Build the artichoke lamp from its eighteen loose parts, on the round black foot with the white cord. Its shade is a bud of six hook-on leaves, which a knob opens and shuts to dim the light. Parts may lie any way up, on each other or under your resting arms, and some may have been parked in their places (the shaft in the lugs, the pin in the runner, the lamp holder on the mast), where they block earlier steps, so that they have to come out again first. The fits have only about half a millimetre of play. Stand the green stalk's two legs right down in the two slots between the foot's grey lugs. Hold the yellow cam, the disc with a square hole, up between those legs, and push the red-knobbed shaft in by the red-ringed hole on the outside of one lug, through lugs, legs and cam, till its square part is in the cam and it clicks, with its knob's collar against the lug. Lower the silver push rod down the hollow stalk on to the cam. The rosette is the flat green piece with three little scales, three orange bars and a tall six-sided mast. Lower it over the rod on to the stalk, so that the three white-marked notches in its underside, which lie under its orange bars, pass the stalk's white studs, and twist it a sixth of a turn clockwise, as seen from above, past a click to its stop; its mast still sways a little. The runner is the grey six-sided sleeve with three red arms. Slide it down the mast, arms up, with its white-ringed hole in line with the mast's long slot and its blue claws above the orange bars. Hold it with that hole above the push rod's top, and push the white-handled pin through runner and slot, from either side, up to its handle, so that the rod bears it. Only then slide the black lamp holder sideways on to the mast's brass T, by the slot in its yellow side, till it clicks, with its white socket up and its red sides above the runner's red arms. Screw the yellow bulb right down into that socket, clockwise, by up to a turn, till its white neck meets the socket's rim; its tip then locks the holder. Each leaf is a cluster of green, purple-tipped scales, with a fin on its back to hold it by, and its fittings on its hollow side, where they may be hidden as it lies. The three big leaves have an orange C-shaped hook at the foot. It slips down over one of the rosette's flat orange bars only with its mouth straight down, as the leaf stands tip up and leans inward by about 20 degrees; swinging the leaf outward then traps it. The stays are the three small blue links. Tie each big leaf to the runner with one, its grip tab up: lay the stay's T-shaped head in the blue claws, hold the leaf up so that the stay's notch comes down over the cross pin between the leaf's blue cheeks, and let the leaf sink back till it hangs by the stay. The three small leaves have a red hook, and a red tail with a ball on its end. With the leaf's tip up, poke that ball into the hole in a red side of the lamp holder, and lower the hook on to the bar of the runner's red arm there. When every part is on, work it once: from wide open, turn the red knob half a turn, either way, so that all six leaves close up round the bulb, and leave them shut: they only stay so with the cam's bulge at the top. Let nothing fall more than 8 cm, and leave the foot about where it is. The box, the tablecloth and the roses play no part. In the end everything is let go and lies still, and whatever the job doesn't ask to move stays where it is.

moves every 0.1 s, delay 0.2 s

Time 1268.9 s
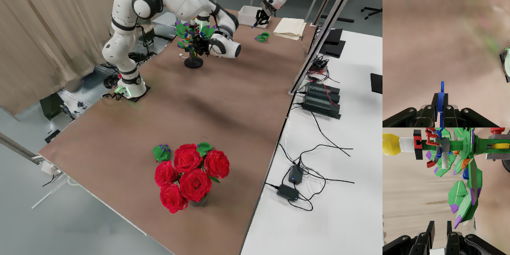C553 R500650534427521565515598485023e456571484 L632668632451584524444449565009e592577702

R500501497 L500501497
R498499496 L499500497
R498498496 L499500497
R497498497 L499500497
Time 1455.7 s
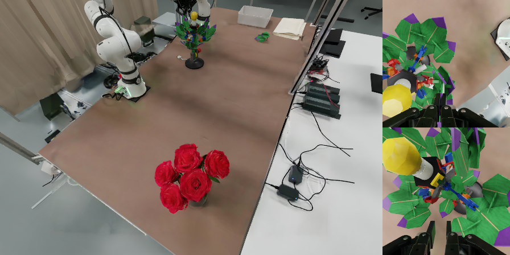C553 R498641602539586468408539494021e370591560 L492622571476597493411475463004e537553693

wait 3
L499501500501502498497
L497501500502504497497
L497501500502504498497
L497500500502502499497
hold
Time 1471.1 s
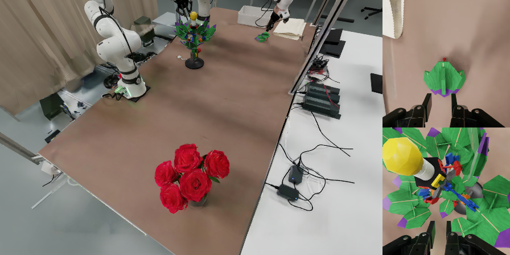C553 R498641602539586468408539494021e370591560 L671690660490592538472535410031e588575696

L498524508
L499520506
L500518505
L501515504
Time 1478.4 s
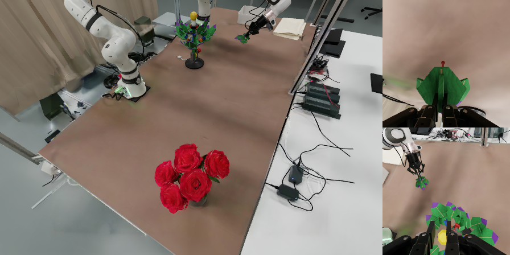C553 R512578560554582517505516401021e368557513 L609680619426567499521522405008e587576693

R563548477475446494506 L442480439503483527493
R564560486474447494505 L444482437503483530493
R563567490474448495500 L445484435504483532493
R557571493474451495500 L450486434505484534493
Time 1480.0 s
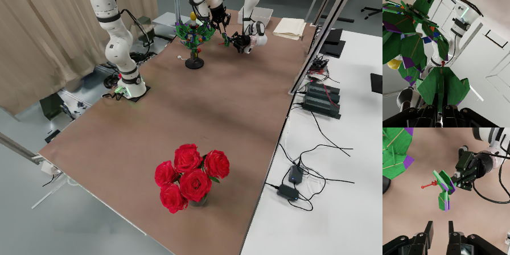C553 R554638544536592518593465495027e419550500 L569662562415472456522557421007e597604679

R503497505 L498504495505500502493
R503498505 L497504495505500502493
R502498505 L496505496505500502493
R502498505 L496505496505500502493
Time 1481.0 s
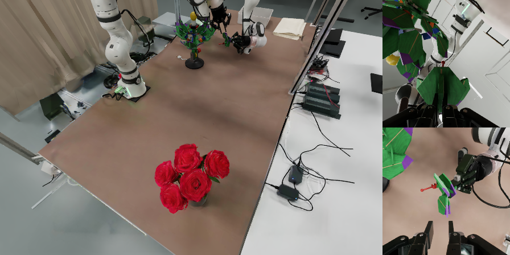C553 R555638545536591518593464496027e420550500 L569661561415472456521558422007e597605679

L497505498
L498505499
L499504499
L500504499
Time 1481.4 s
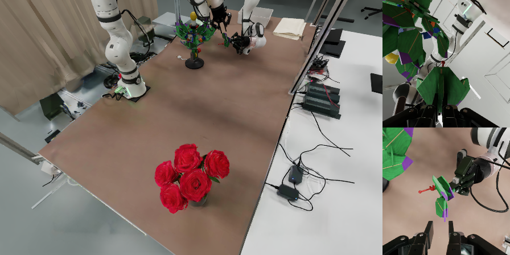C553 R555638546536592518593464497027e420550500 L568662561415472456520560423007e597605678

L500504499
L500504499
L500504499
L500504499
L499503500
L499502500
L499502501
L499501501
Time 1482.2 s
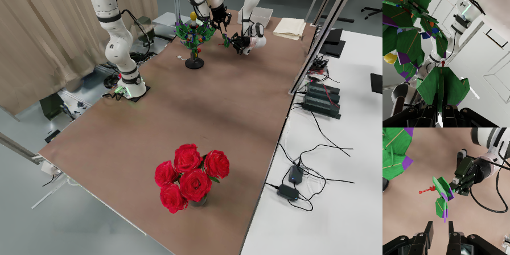C553 R555638546536592518593464497027e420550500 L569662560415472455521561424007e597605678

L499501501
L499501501
L499501501
L499501501
L498501501
L498501501
L499501501
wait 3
R504508501
R508516502
R511521503
R514522504500501500500
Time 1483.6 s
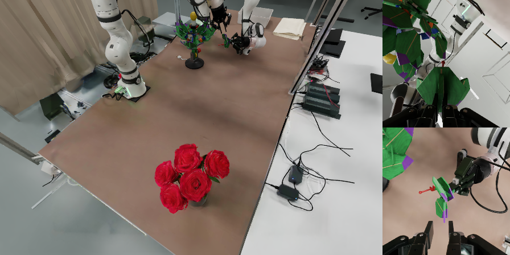C553 R555639546535592518593464498027e421551500 L569663560415473455521561424007e597605678

R514519504
R513515504
R511511504
R509508504
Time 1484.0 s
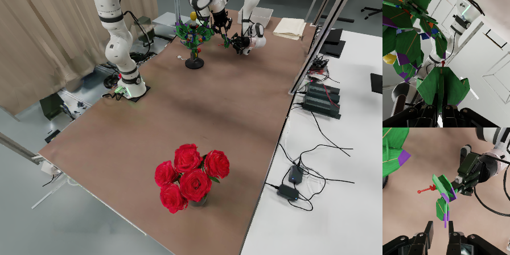C553 R558647546534593517594466499027e426552500 L568663560415472455521561424007e597605678

R507507504
R507506503
R507507503
R506506503
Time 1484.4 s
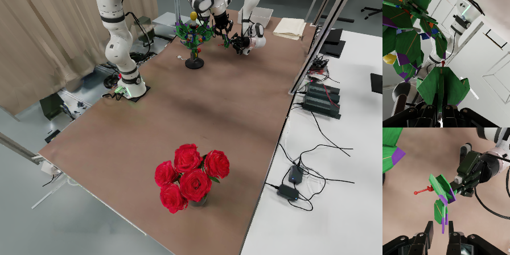C553 R559649547534593517594466499027e429553500 L568663560415472455521562424007e597605678

R505504503
R504501502
R504499502
R503498502
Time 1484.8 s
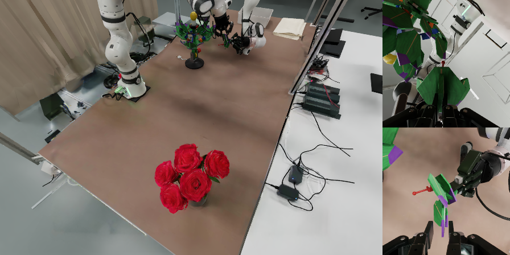C553 R560651547534593517594466499027e430554500 L568663561415473455521562424007e597605678

R503499502
R503499501
R503499501
R503499501
R503499501
R503500501
R502500501
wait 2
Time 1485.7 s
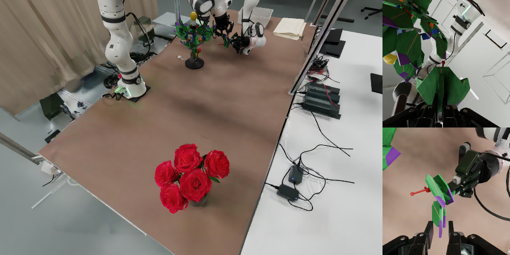C553 R561650548535592517594465498027e430554500 L568663561415473455521562424007e597604678

R500500500500501499473
R500500500500501499473
R500501500500501499475
R499501500500500500492
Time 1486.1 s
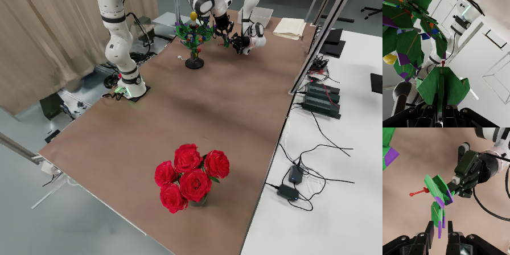C553 R561650548535592517593465497008e431554500 L568663561415473455521562424007e597604678

hold
hold
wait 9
L499500500499500500514
L499500500499500500514
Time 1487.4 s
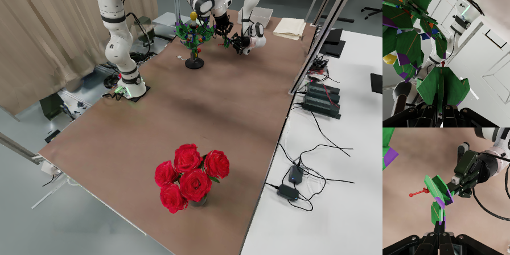C553 R561650548535592517593465497004e431554500 L568663561415473455521561424007e597604678

L500499500499500500514
hold
hold
hold
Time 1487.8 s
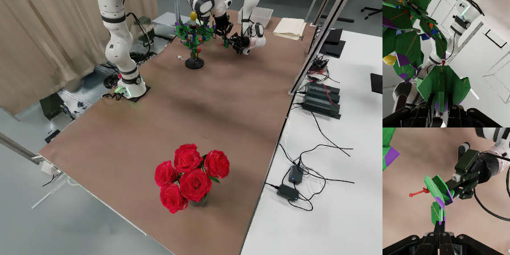C553 R561651548535592517594465497004e431554500 L568663561415473455521561424022e597604678

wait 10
L507502504
L514504508
L513504508
L515506509
L514507509
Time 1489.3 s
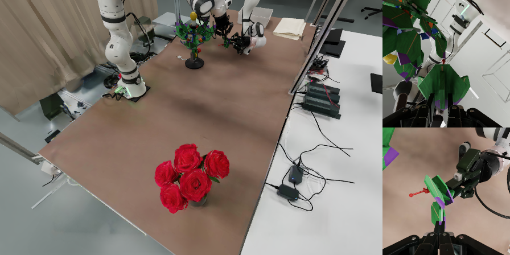C553 R561651548535592517593465497004e431554500 L571663562416473454522561424022e597604679

L512508509
L508508507
L507509506
L506509506501503500500
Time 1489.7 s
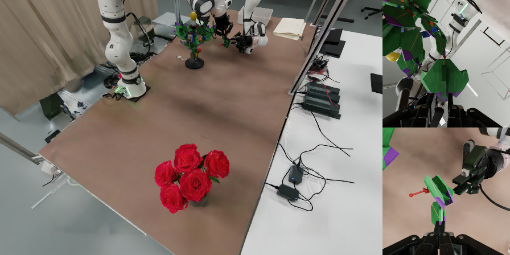C553 R561651548535592517593465497004e431554500 L576663564417472453523561424022e599605680

L506509507501503500500
L506510508501503500500
L507510509501504500500
L506509508501504499500
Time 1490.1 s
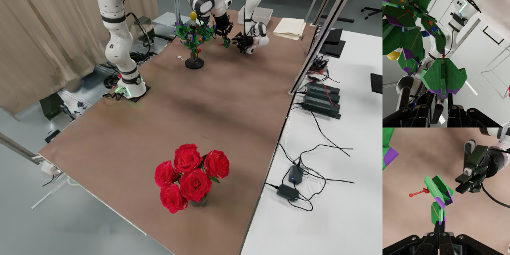C553 R561650548535592517593465497004e431554500 L578664565417472452523560424022e599606681

L504508506501504499500
L501507505501504500500
L499507504502504500500
L498507504502504500500
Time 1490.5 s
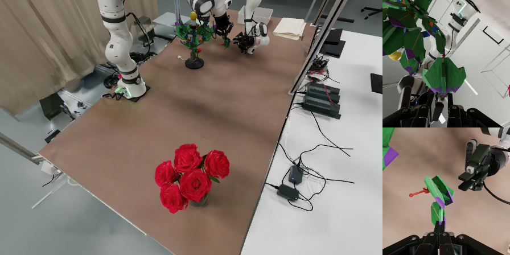C553 R561650548535592517593465497004e431554500 L579664565417472452524560423022e600606681

L498507504502504500500
L498507504502504500500
L498507504502504500500
L498507504502504500500
L499506502501503500500
L500504500
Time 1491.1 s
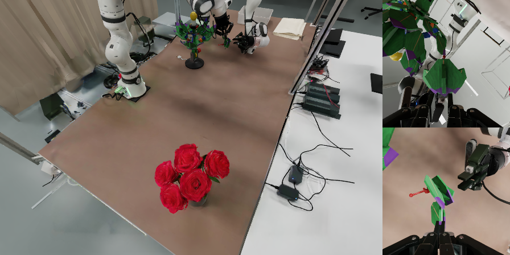C553 R561650548536592517593464497004e431554500 L579665566416472453522561424022e600607681

hold
hold
hold
L498499499
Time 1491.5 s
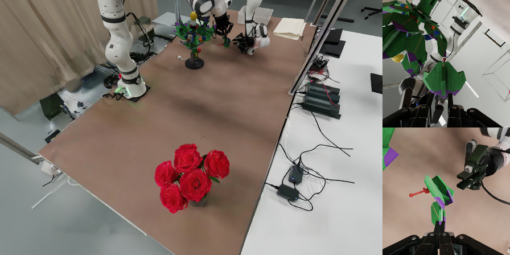C553 R561650548535592517593464497004e431554500 L579666567416472454521561424022e600609681

L498499499
L498499499
L498499499
L498499499
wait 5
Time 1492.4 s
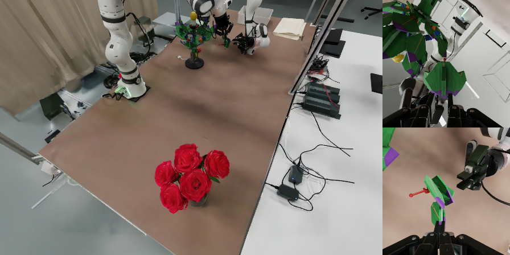C553 R561650548535592517594465497004e430554500 L579666566415472455521561423022e600609680

hold
R502494503499498499496
R504487506498495498496
R508471513495490496496
R512457520493485495496
R515439527490479492496
R518427530487475490496
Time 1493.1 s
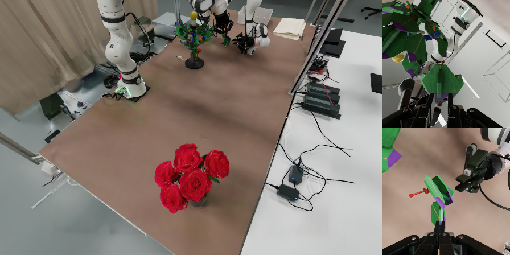C553 R562644550536592518592462506004e429553500 L579666566415472455521561423022e600609680

R514421532485473489496 L497496502497501496500
R511420533484473488496 L494492503494501493500
R496431540482473487496 L487480508485504485500
R484442547481472487496 L480471513477505478500
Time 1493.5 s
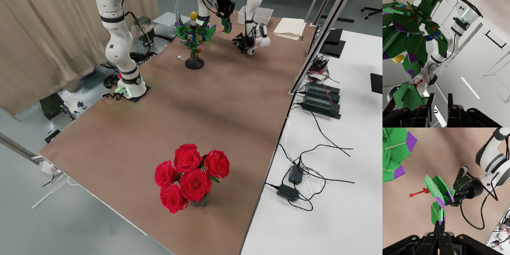C553 R564621560540590518582456536004e426553502 L578666567414473456521560422022e600607680

R466469553482475487496 L473459519467509471500
R454490555483477488496 L469451524461512467500
R445509551485480488496 L466447530457515466500
R441519546487481488496 L465447533455516466500
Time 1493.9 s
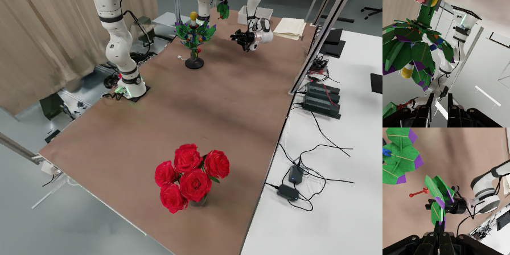C553 R554606578546587516563455564004e420551504 L572656570406484470525529408022e597600681

R440522539489482487496 L465449538453518468500
R440522533490482487496 L465451541453520471500
R444519526492483487496 L466453545453523474500
R447516522493484488496 L468455547453525476500
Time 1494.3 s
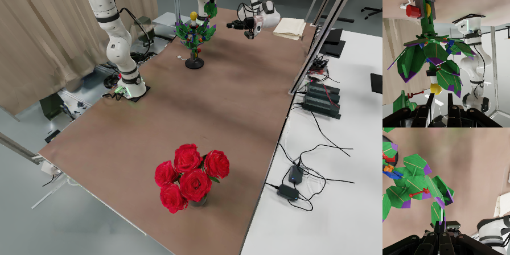C553 R534613595549586517544458579004e410549506 L563639578401508490507476403022e589584683

R453512516495486489496 L469466544453527479500
R457510512496487490496e466499492 L470477540453529481500
R470505498498491492496e470500489 L470494532453532484500
R481501486499494494496 L471506525454534486500
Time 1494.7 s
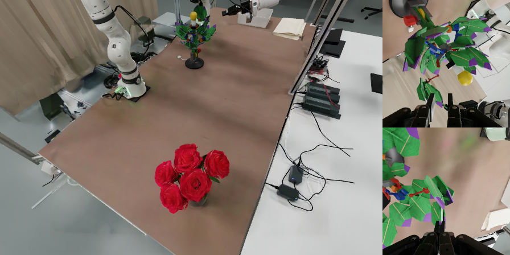C553 R517619603552583520528461588004e398549506 L554625589406533508472436429021e578571688

R493497480500497495496 L473518516455536489500
R498495480501498496496 L475527508456538491500
R500495489502499497496 L476530502458540492500e478491494
R499495496502499498496 L477531499459542493500e478492493
